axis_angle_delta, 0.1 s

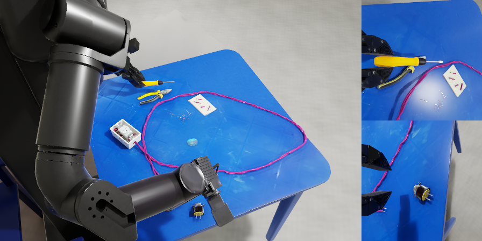R 215 -304 108, 11 38 -92, -99 -8 -15, 41. L 193 258 74, 54 -13 -83, -35 -93 -8, 22. Camera -17 -745 1040, 23 59 -77, 93 -36 0

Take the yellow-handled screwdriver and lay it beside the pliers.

right position: -0.9 -2.6 -0.9; rotation: -0.08 0.37 -0.93 4.8; gripper: 4.2
left position: -0.8 2.0 -0.8; rotation: -0.13 0.30 0.94 6.4; gripper: 0.0
